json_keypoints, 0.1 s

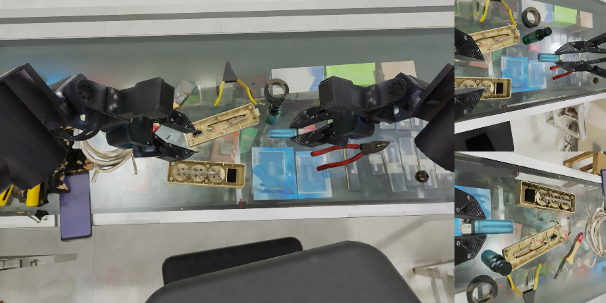R 349 -162 104, 8 57 -82, 99 -13 0, 21. L 344 63 173, -11 -57 -81, -99 17 1, 37. Camera 155 13 867, 22 -3 -97, -14 -99 0
{"right": {"points": [340.1, -230.5, 202.4, 329.0, -159.4, 104.2, 369.3, -164.9, 104.2]}, "left": {"points": [356.7, 131.3, 270.8, 315.6, 67.7, 173.5, 371.8, 57.9, 172.8]}}

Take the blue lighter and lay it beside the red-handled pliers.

{"right": {"points": [346.7, -260.8, 198.7, 343.1, -190.9, 100.4, 367.5, -194.1, 100.4]}, "left": {"points": [356.6, 143.0, 273.4, 315.2, 79.6, 175.9, 372.1, 69.9, 175.1]}}
